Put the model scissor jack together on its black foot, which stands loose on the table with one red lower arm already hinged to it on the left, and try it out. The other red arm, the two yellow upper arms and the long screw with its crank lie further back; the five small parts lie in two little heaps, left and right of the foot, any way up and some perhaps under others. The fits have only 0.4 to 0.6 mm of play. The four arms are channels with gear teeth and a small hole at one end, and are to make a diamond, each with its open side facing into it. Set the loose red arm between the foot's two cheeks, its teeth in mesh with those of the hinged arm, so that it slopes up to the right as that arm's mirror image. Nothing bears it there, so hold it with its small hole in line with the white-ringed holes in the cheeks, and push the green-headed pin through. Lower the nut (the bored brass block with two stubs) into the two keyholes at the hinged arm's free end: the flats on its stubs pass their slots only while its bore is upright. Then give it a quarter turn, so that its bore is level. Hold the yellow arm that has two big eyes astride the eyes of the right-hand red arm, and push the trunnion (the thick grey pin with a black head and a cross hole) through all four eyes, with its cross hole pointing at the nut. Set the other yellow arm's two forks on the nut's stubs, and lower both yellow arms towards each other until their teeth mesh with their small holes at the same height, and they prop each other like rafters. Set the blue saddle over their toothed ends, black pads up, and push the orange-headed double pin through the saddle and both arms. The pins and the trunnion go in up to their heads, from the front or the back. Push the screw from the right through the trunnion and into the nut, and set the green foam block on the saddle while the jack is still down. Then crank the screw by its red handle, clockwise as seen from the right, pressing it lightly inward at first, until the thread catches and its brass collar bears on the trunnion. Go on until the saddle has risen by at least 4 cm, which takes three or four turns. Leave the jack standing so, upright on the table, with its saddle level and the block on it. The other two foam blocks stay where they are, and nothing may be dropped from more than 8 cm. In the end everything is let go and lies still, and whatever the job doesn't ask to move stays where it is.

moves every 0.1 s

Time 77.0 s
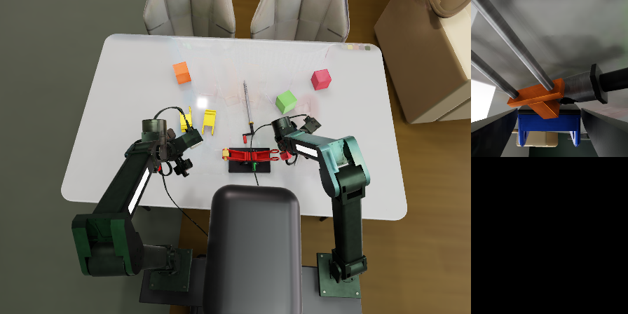C571 R570734349554572543438500579072 L457704323520591537449477583065

R500500500501500500460
R500500500501500500460
R500500500500500500460
R500499500500500500460
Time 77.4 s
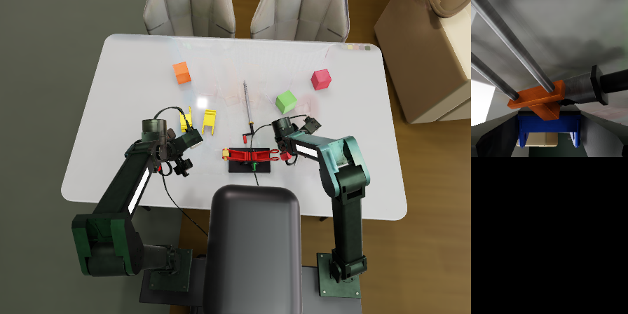C571 R570735349554572543438499579055 L457704323520591537449477583065

R500499500500500500460
R500500500500500500460
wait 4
R500483500499497499490
R500467500497494498490
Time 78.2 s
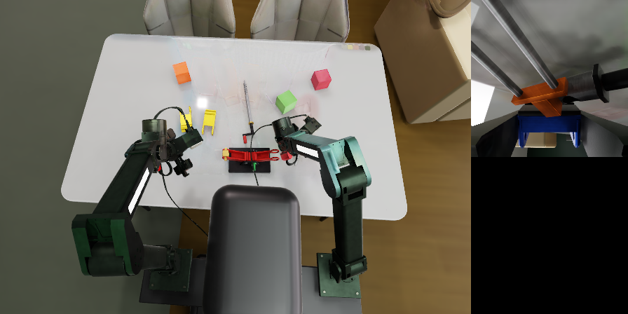C571 R570732348553573543436501577055 L457704323520591537449477583065

R503470503493483493490
R505484504489473489490
R506498503485466487490
R505497505485464487490
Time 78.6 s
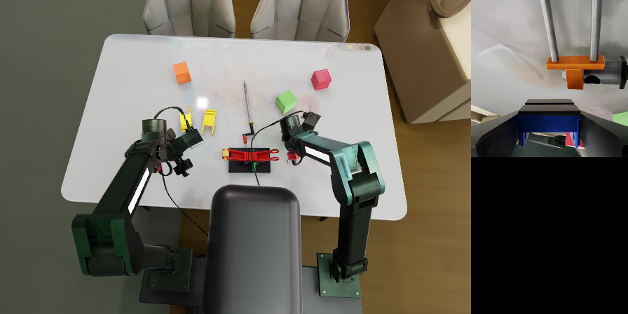C571 R572727348547574548416521550055 L457704323520591537449477583065

R503495508487464487490
R503495508487464487490
R503496508487464487490
R503495508487464488490
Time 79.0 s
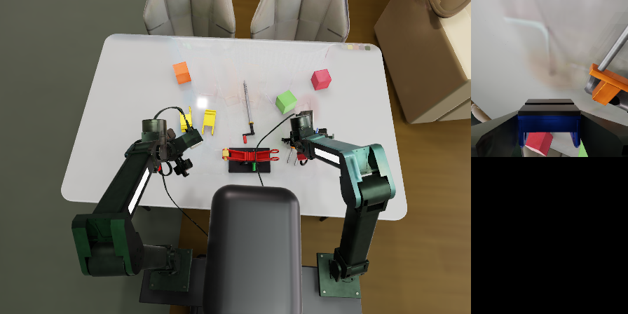C571 R574727349537578551408537510055 L457704323520591537449477583065

R503496507487464488490
R503496506486464488490
R503497505486463487490
R502496506486463488490
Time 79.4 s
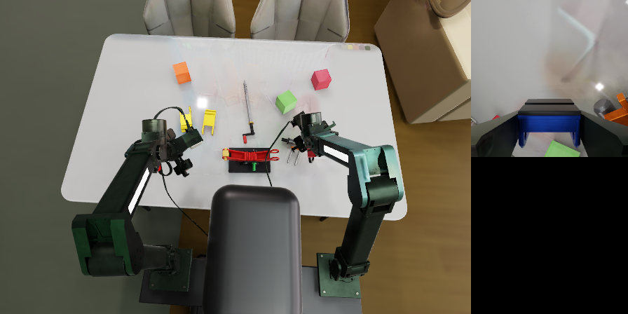C571 R576728350525584548423548457055 L457704323520591537449477583065

R502495507486463488490
R502496506486464488490
R502498504486464488490
R502501503485463488490
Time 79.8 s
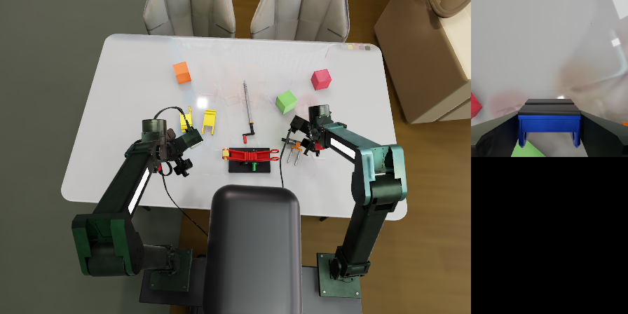C571 R578727352519589541458546422055 L457704323520591537449477583065

R503501503484463489490
R503500503484463489490
R503501501484464489490
R502501501484464489490
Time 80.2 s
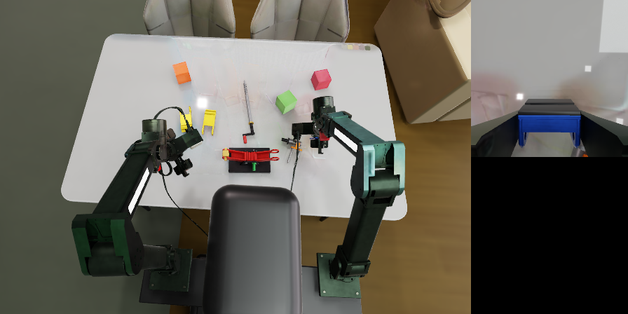C571 R580727353517593532497533406055 L457704323520591537449477583065

R502501500484463489490
R503501500484463489490
R504501499484464488490
R505501499483464488490
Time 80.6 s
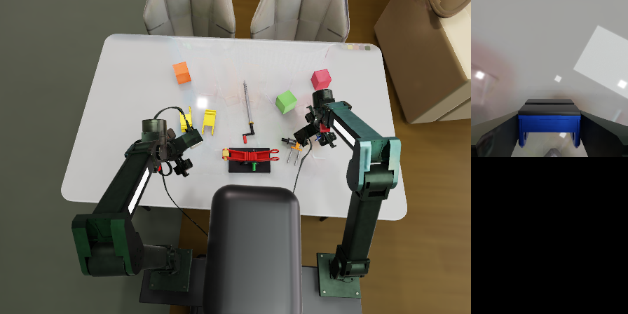C571 R581727354518596521543511410055 L457704323520591537449477583065

R503501499489477492490
R500501498495489497490
R498500499498497500490
hold
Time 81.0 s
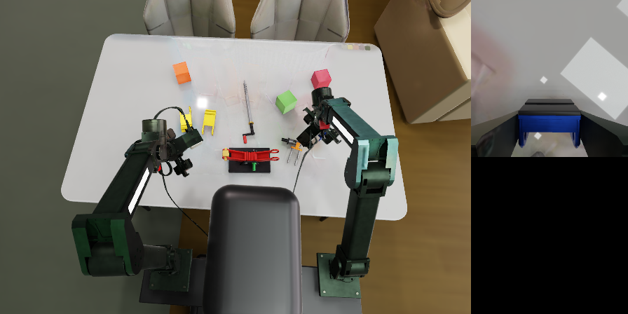C571 R582727354522596516560500420055 L457704323520591537449477583065

hold
hold
hold
R499506500498499503490
R498511499496499506490
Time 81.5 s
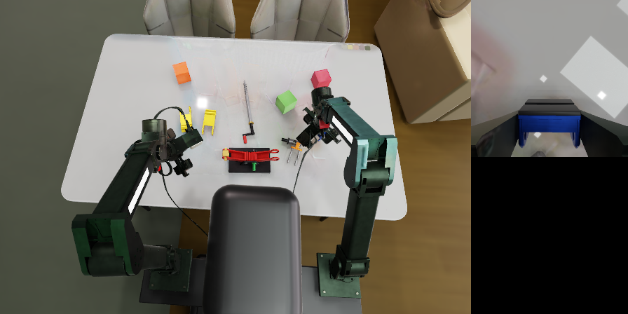C571 R582728354520597515560500420055 L457704323520591537449477583065

R499510498497500505490
R500508498497500504490
R499508499497500504490
R498510498496500505490
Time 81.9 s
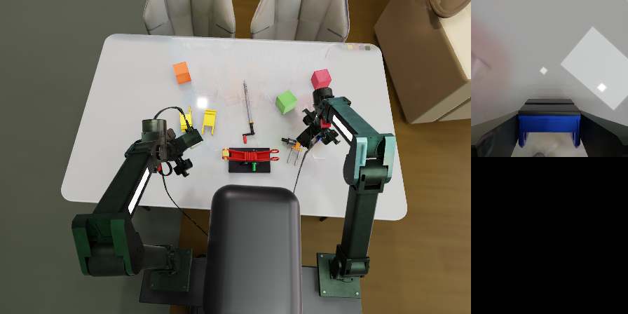C571 R581732353515598511560500420055 L457704323520591537449477583065

R500506498497500504490
R500505499498500504490
R499506499498500504490
R499508499497500504490
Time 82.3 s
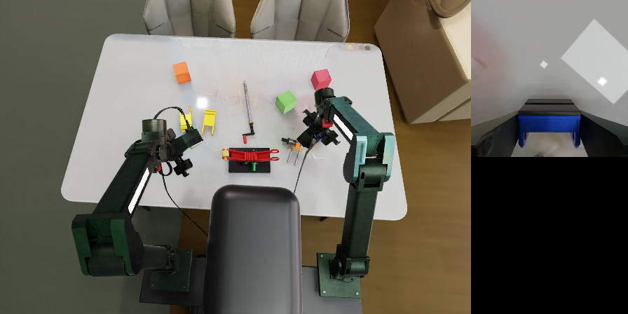C571 R581734353511599509560500420055 L457704323520591537449477583065

R499508498496500504490
R499504498498500503490
R499504497
R499504497
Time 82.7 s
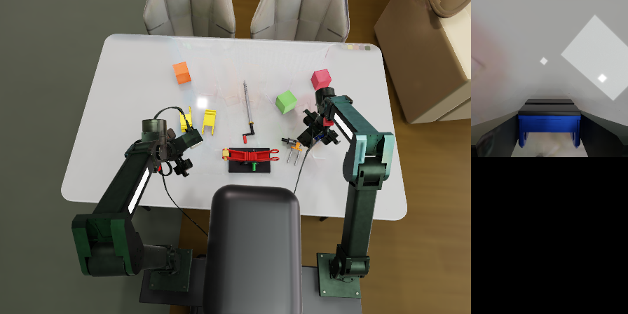C571 R581734354509599507560500420055 L457704323520591537449477583065

R499504497
R499504497
R499504497
R499504497
R499503497
R499503497
R499503498
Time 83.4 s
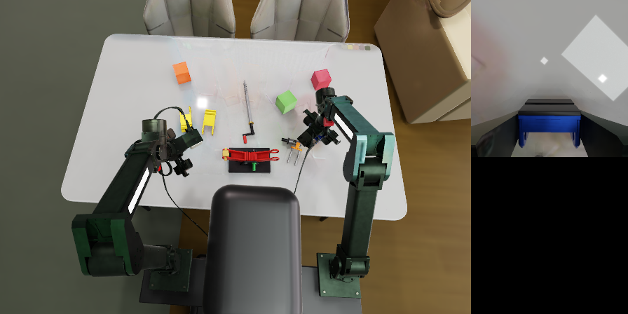C571 R581734354509599508561501421055 L457704323520591537449477583065

R499503498
R499503498
R499503498
R499503498
R500503498
R499503498
R499503498
R500501499499500500519
R500500500500500500519
R500500500500500500516
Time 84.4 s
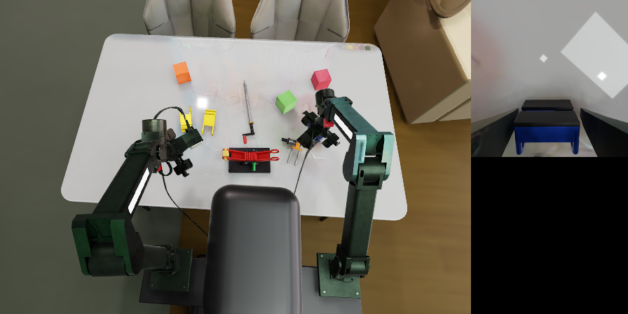C571 R581736353508600506561500421070 L457704323520591537449477583065

R501495503
R501495503
R502494503
R502494504
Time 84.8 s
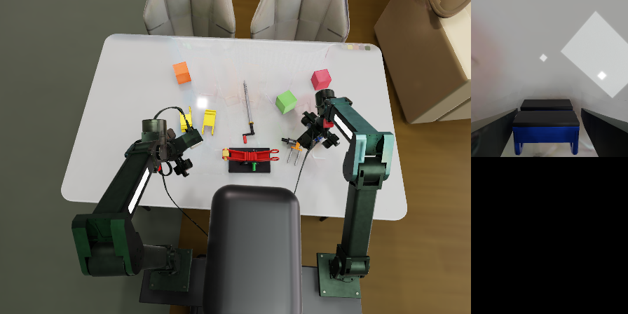C571 R581736353507600506561500421072 L457704323520591537449477583065

R502494504
R502495503
R501497501
R500498501
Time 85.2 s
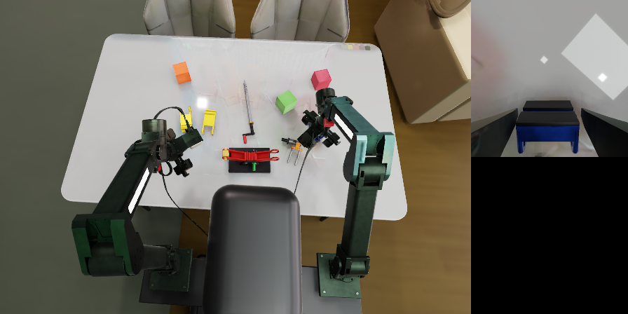C571 R581735353508599507561501421072 L457704323520591537449477583065

hold
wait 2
R500488499
R499475499
R499466500
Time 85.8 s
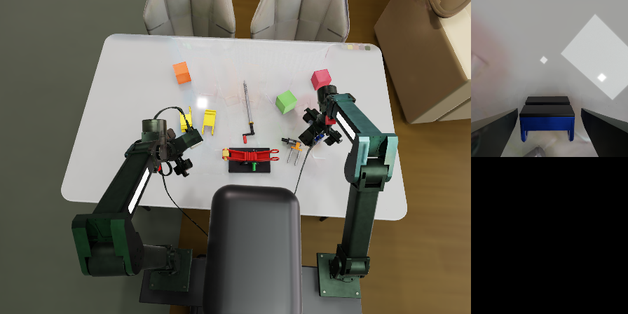C571 R581731353509599507561500421072 L457704323520591537449477583065

R499465499
R499460497
R499454496
R499469497
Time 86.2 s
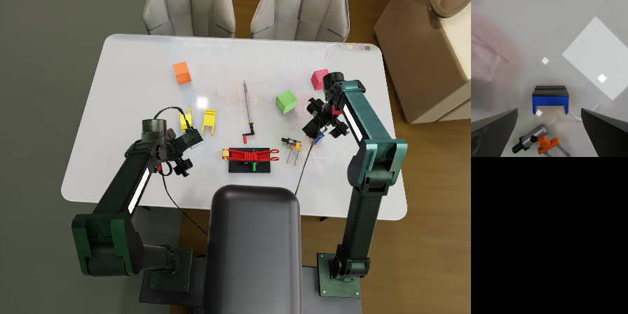C571 R581713354509599509561502421072 L457704323520591537449477583065

R500489496
R500503496
R500503498
R500503498
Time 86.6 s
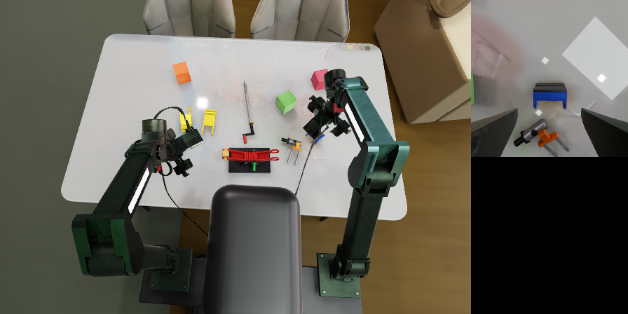C571 R581711353509599508561501421072 L457704323520591537449477583065

R500503499
R499503499
R500502499
hold
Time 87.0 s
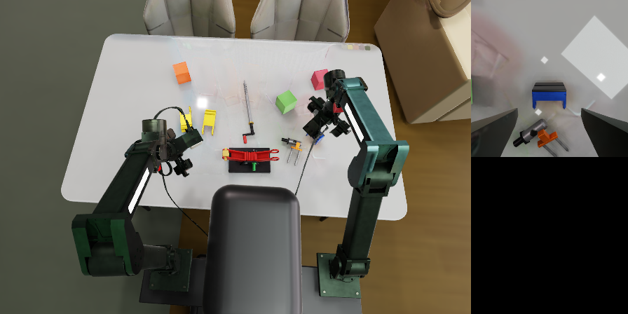C571 R581712353509599508561501421072 L457704323520591537449477583065

hold
R495503497503514504490
R491505495505528509490
R487503496508536513494
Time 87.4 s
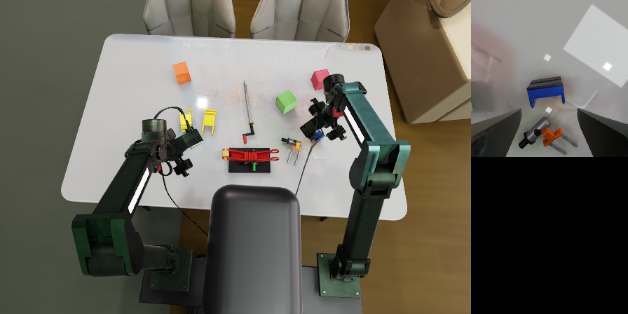C571 R579715351505600508544505410063 L457704323520591537449477583065

R486501499510539514500
R486501499511540514488
R486502499511540514488
R486500501511540514482
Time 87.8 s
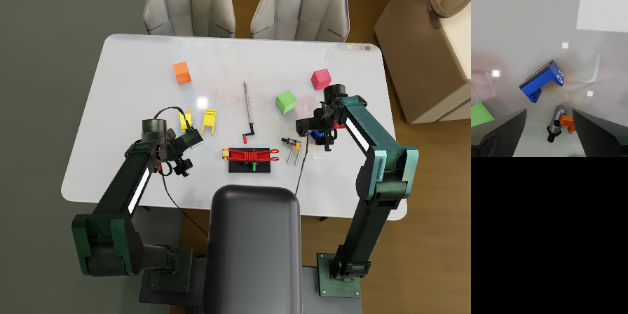C571 R576717347497599517495517402049 L457704323520591537449477583065

R485499502511539514488
R486500502511539514483
R486500502511540514488
R487499502512540514493
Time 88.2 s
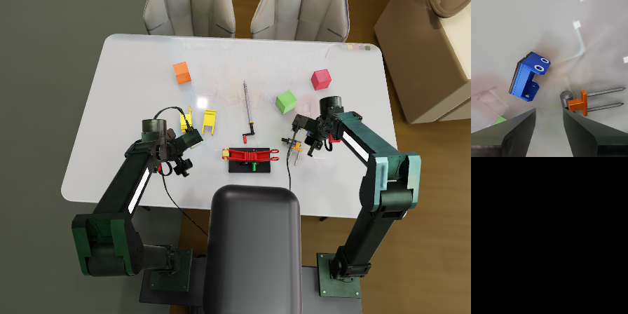C571 R571719344495596529447522418030 L457704323520591537449477583065

R488498502512540514500
R489498503512540513492
R489498503512541513492
R490498503512541513500
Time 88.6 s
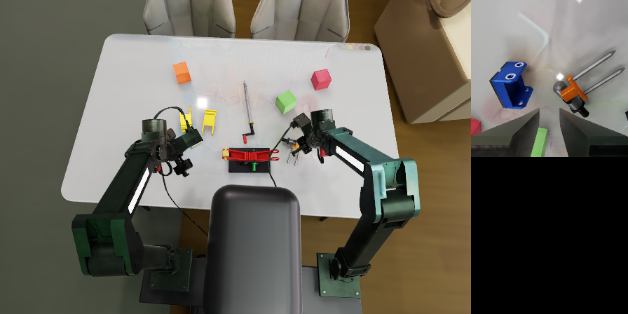C571 R567722341499592540413518455022 L457704323520591537449477583065

R490498503512541514500
R491497503512541514500
R491497502512541513500
R491497501512541513500
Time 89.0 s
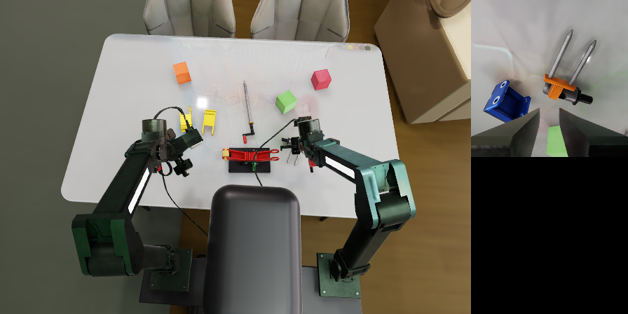C571 R563723339506588547400509497022 L457704323520591537449477583065

R491498500512541513500
R496496503509528508500
R501496505506514504500
R504495506504505501500
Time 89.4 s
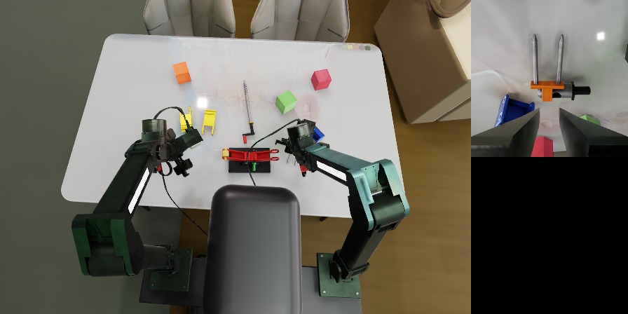C571 R560724338514586550405497531022 L457704323520591537449477583065

R503495506504502500500
R503495505503501499500
R503495505503501499500
R502496504
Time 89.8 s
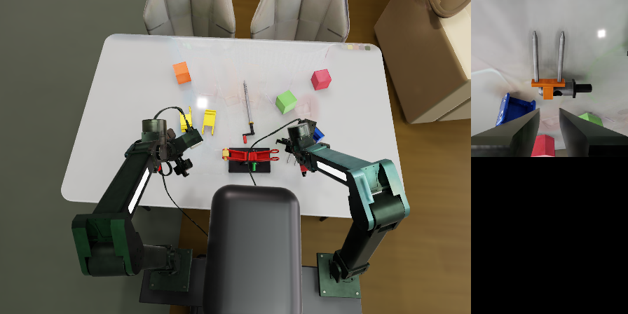C571 R561724338515585551405497532022 L457704323520591537449477583065

R501496503
R500497502
hold
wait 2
R500508502
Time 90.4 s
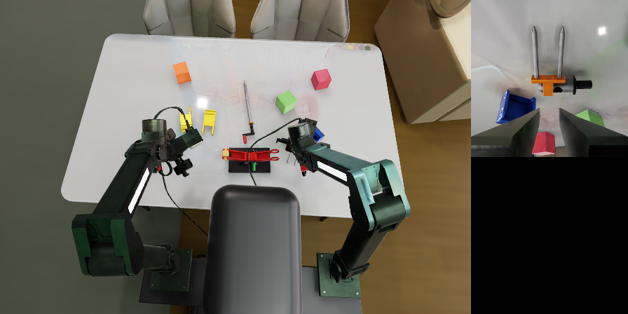C571 R561723339515584552405497532022 L457704323520591537449477583065

R501515504
R501518503
R501515502
R500511502
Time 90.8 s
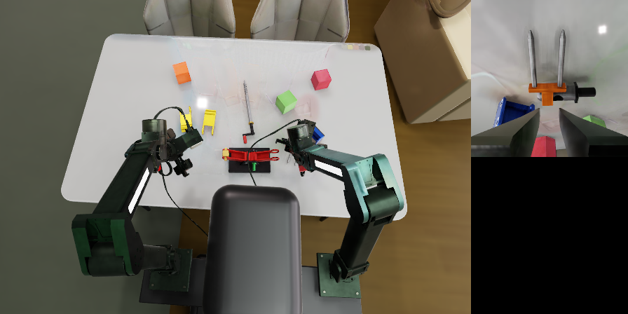C571 R561728340515584553406496533022 L457704323520591537449477583065

R501510501
R500510501
R500510501
R500510501
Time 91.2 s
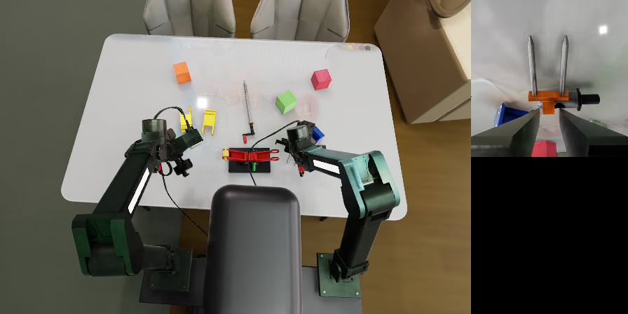C571 R561731341516584553406497533022 L457704323520591537449477583065

R500510501
R499507501
R499504500
R499502500
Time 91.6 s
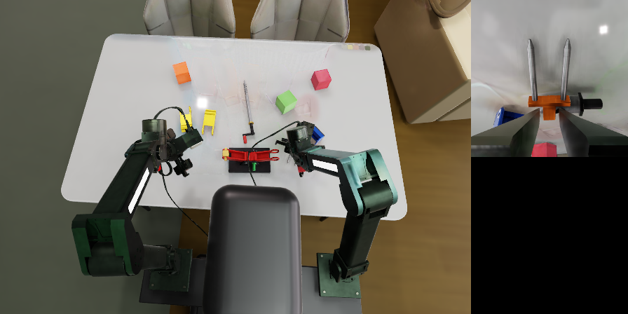C571 R562733341516584553406497533022 L457704323520591537449477583065

R499502500
R499503500
R498503500
R499502500
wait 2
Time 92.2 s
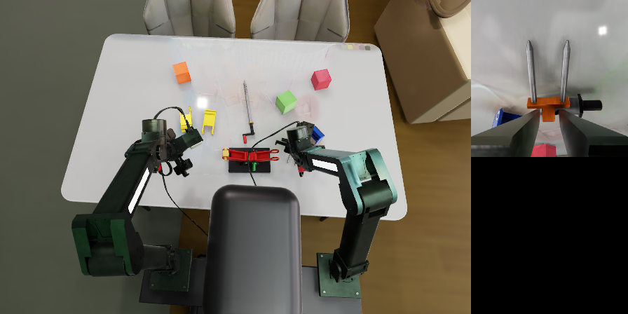C571 R561733341515584552406496533022 L457704323520591537449477583065

R499500500500500500479
R500500499500500500479
R500500499500500500487
R500500499500500500487
R500500499500500500487
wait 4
R500484500
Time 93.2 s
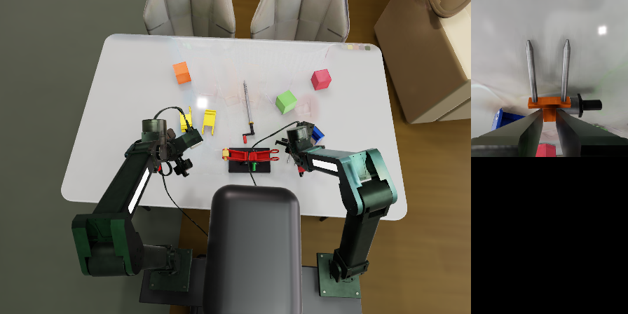C571 R561732341515584552406496533014 L457704323520591537449477583065

R500468501
R503467526495494500490
R506476549489488500490
R511495559485486500490
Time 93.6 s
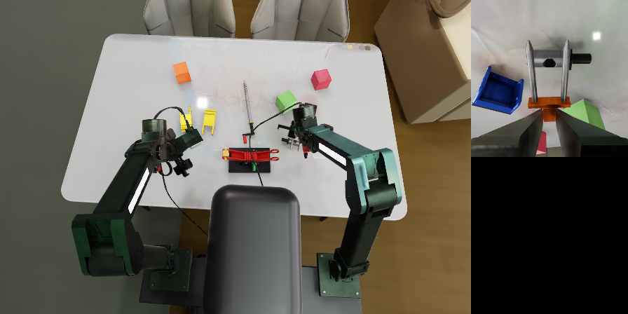C571 R562721355510587549403497525014 L457704323520591537449477583065

R511509556484486499490
R507525551483484500490
R506533548483484500490
R505525524488489500490
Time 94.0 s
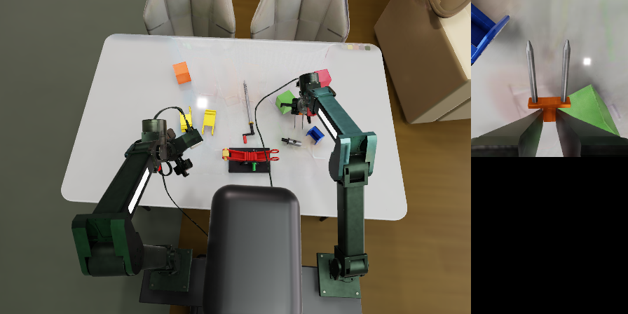C571 R566729377503594535400500509014 L457704323520591537449477583065

R502513500492495500490
R499501496497498500490
R497498502
hold
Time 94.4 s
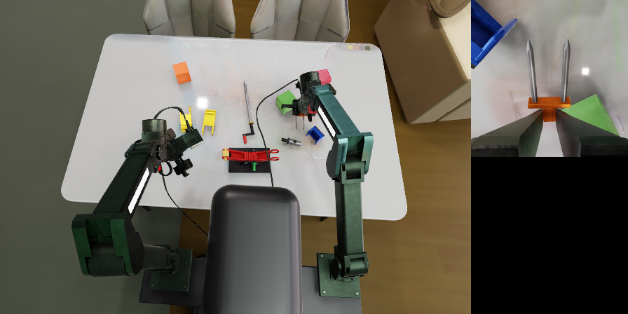C571 R566731377502595530400500506014 L457704323520591537449477583065

hold
hold
hold
hold
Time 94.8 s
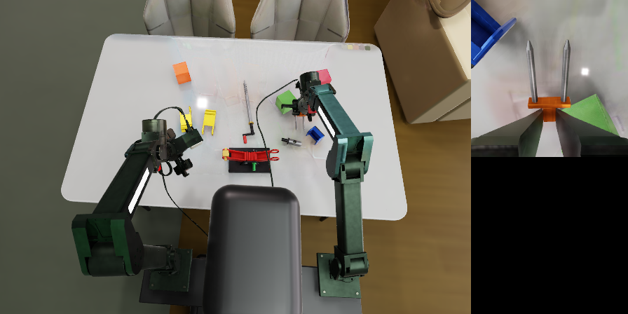C571 R566731377502595530400500506014 L457704323520591537449477583065

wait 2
R500506500
R500510500
R500512500
R500508500
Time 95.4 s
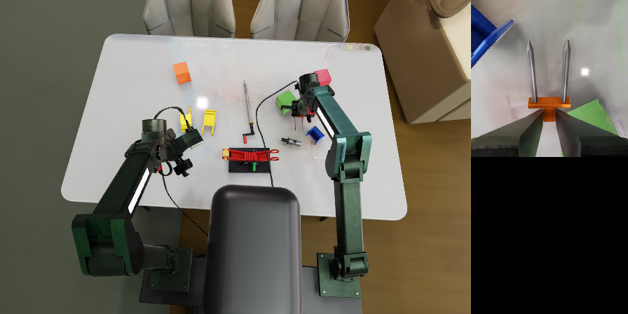C571 R566733377502595530400500506014 L457704323520591537449477583065

R501507500
R500507501
R500509500501500500490
R500510500
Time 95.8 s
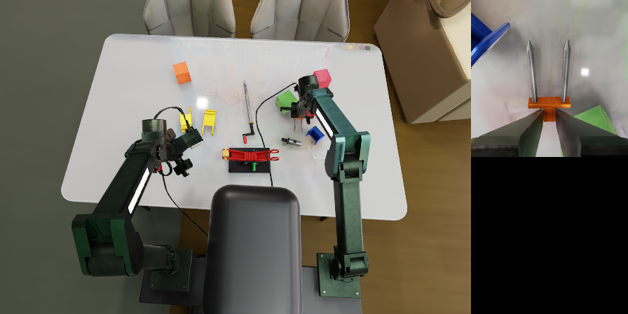C571 R566736377502595530400500506014 L457704323520591537449477583065

R500507501
R500503502
R501502500
hold
